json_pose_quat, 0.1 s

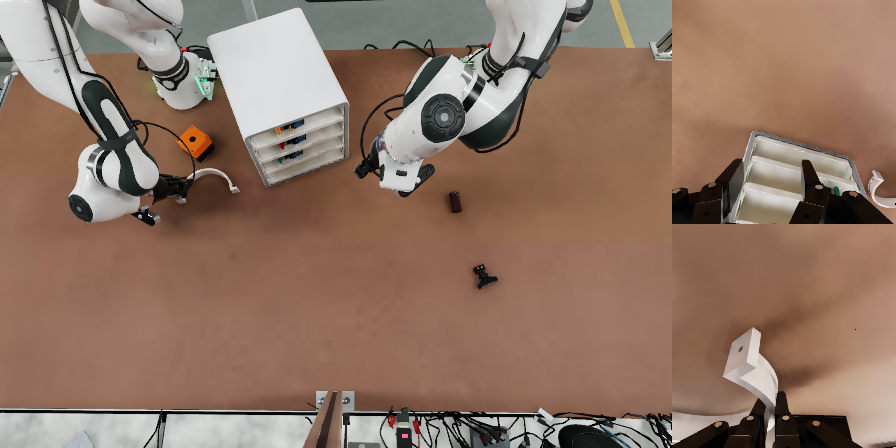R 355 -465 27, -55 28 -78, -48 -88 2, 9. L 431 90 271, -28 -25 -93, 67 -74 0, 51. Camera 859 32 1049, -33 -2 -94, 0 100 -2
{"right": {"position": [0.355, -0.465, 0.027], "rotation": [0.071, -0.915, 0.235, 0.320], "gripper": 0.009}, "left": {"position": [0.431, 0.090, 0.271], "rotation": [0.069, 0.917, 0.351, -0.180], "gripper": 0.051}}

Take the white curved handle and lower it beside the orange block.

{"right": {"position": [0.356, -0.465, 0.019], "rotation": [0.075, -0.915, 0.234, 0.321], "gripper": 0.050}, "left": {"rotation": [0.068, 0.916, 0.351, -0.179], "gripper": 0.052}}
